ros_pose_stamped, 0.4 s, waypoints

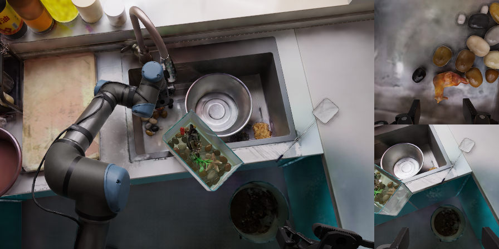R 377 -367 414, 48 0 -88, -1 -100 0, 88. L 797 133 -139, 0 -1 -100, -50 87 -1, 57. Camera 362 -83 1216, 24 5 -97, 21 -98 0
right_pose: {position: {x: 0.3765, y: -0.3668, z: 0.4143}, orientation: {x: 0.969, y: -0.004, z: 0.245, w: 0.001}}
right_gripper: {position: 0.0876}
left_pose: {position: {x: 0.7969, y: 0.1332, z: -0.1392}, orientation: {x: -0.257, y: 0.966, z: -0.003, w: 0.000}}
left_gripper: {position: 0.0573}

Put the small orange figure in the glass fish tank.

left_pose: {position: {x: 0.7967, y: 0.1331, z: -0.1705}, orientation: {x: -0.257, y: 0.966, z: -0.003, w: 0.000}}
left_gripper: {position: 0.0383}
